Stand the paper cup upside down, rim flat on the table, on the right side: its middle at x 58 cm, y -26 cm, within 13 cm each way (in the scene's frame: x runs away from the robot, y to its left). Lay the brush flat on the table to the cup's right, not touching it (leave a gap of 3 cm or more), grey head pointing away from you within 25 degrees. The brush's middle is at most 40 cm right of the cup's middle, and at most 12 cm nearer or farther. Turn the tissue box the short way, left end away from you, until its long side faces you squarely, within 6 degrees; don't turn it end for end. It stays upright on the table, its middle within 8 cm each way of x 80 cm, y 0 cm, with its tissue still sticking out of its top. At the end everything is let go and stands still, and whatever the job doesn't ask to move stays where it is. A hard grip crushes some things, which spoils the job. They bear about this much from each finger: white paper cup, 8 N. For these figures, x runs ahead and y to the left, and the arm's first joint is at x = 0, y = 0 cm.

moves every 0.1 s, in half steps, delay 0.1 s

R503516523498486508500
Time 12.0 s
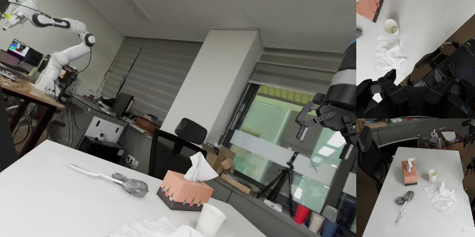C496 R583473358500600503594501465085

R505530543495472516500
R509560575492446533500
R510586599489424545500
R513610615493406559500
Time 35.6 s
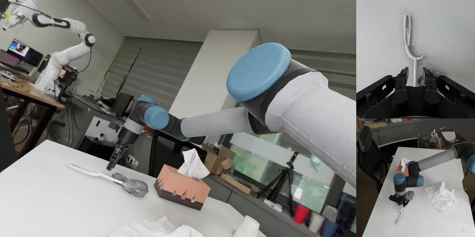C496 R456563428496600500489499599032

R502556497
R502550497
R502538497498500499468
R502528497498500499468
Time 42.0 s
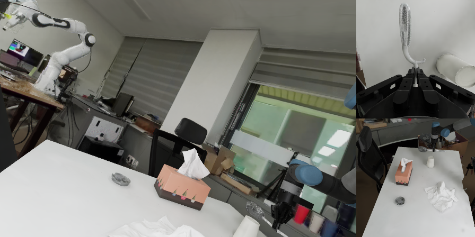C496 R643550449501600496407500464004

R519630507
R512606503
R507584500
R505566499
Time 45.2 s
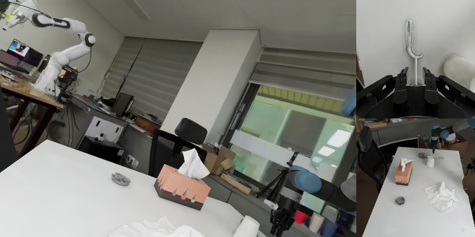C496 R646552450502600496407500463032

R500456500
R500476500
R500488500
R499494502
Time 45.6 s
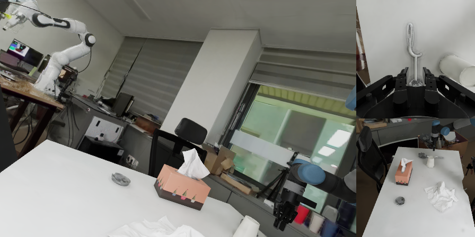C496 R646545450502600496407500463032

hold
hold
hold
hold
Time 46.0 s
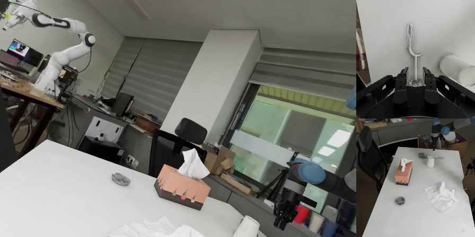C496 R646544450502600496407500463032

hold
hold
hold
hold
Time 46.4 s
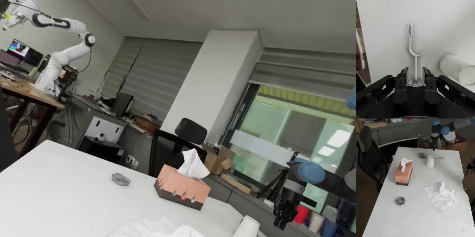C496 R646544450502600496407500463032

hold
hold
hold
hold
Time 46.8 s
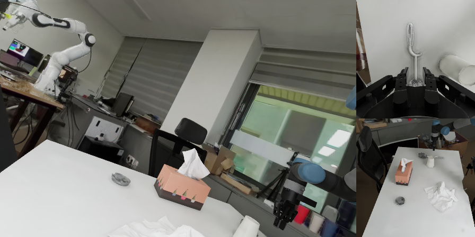C496 R646544450502600496407500463032

hold
hold
hold
hold
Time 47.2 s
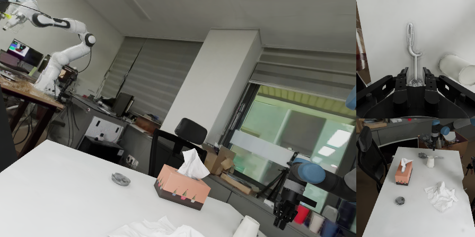C496 R646544450502600496407500463032

done
